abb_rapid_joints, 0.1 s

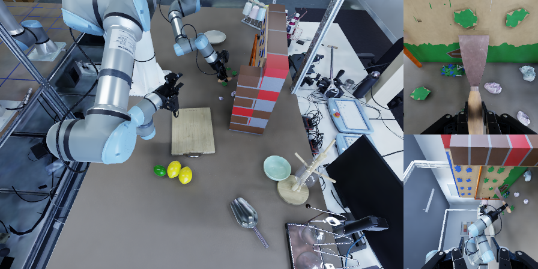R joints 0 -113 110 45 58 89, 270 -334 328, 52 85 -3, -1 -4 -100, 55. L joints -22 -137 -80 -111 -72 -67, 521 -1 70, 58 -7 -81, -13 -99 0, 28. Camera 420 -1129 1000, -3 58 -82, 100 6 1
T_ROB_R: MoveAbsJ [0.0,-113.0,110.5,45.0,58.4,89.1], vmax, fine, tool0;
T_ROB_R: g_MoveTo 55.0;
T_ROB_L: MoveAbsJ [-22.1,-136.8,-79.6,-111.2,-71.8,-66.7], vmax, fine, tool0;
T_ROB_L: g_MoveTo 28.3;

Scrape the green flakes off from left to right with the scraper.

T_ROB_R: g_MoveTo 54.8;
T_ROB_L: MoveAbsJ [-23.5,-138.1,-76.9,-112.5,-73.4,-66.0], vmax, fine, tool0;
T_ROB_L: g_MoveTo 0.0;
